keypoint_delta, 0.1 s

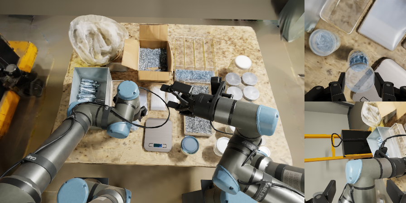R 46 573 312, -84 33 43, 29 95 -15, 88. L -80 900 340, 0 100 0, 83 0 56, 54. Camera 1003, 1 89 45, 100 -1 0

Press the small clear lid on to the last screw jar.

R500500500500500500500500500 L491516511467500477534500522
